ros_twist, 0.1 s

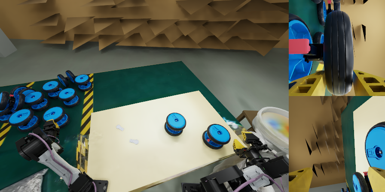R 226 -506 224, 99 3 -15, -15 2 -99, 72. L 345 657 99, 93 37 1, -1 0 100, 33. Camera -71 19 842, 68 1 -73, 3 -100 2

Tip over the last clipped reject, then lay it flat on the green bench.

right_twist: {linear: {x: 0.000, y: 0.000, z: 0.000}, angular: {x: 0.00, y: 0.00, z: 0.00}}
right_gripper: {position: 0.072}
left_twist: {linear: {x: 0.000, y: 0.000, z: 0.000}, angular: {x: -0.05, y: -0.01, z: 0.00}}
left_gripper: {position: 0.000}
